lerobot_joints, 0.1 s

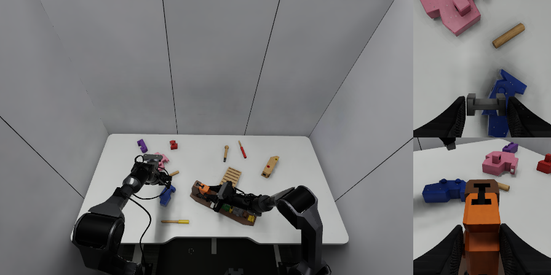R joints 34 120 -43 -34 -56 9, 315 30 84, 42 86 -30, 90 -44 0, 30. L joints -8 90 -56 3 39 -9, 350 254 122, 34 -3 -94, -5 -100 2, 35. Camera -101 59 970, 63 -2 -77, 0 -100 2
{"right_j1.pos": 34.5, "right_j2.pos": 120.1, "right_j3.pos": -42.6, "right_j4.pos": -34.3, "right_j5.pos": -56.4, "right_j6.pos": 8.8, "right_grip.pos": 30, "left_j1.pos": -7.7, "left_j2.pos": 90.1, "left_j3.pos": -56.4, "left_j4.pos": 3.3, "left_j5.pos": 39.3, "left_j6.pos": -8.8, "left_grip.pos": 36}

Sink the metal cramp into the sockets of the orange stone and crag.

{"right_j1.pos": 34.5, "right_j2.pos": 120.1, "right_j3.pos": -42.6, "right_j4.pos": -34.3, "right_j5.pos": -56.4, "right_j6.pos": 8.8, "right_grip.pos": 0, "left_j1.pos": -17.2, "left_j2.pos": 87.6, "left_j3.pos": -61.6, "left_j4.pos": 4.2, "left_j5.pos": 46.1, "left_j6.pos": -11.0, "left_grip.pos": 0}
